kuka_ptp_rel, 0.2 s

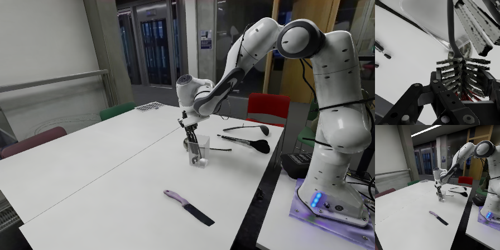R joints 9 18 -6 -115 -36 139 66, 646 -30 209, 22 -41 -89, 61 77 -21, 52. Camera 90 750 657, 54 -73 -41, -81 -58 -5

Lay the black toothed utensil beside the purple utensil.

PTP_REL {A1 -0.01, A2 0.02, A3 0.02, A4 0.07, A5 0.04, A6 -0.06, A7 -0.04}
GRIP(50.9)
